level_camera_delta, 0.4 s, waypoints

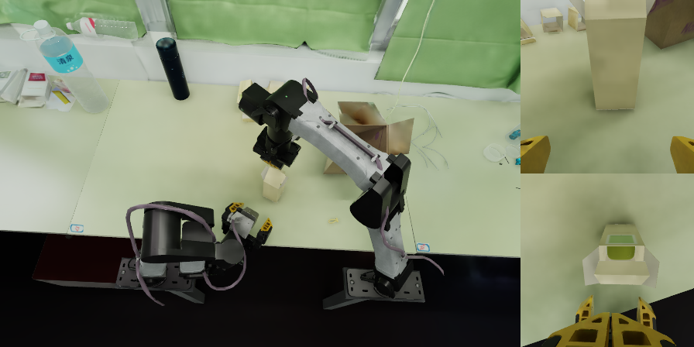R 45 688 385, -3 100 2, 85 4 -52, 0. L -9 828 294, 50 24 83, 85 2 -52, 80. Camera 880, 1 89 46, 100 -1 0

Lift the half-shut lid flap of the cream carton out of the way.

R500500500500500500500 L517511520500500500494
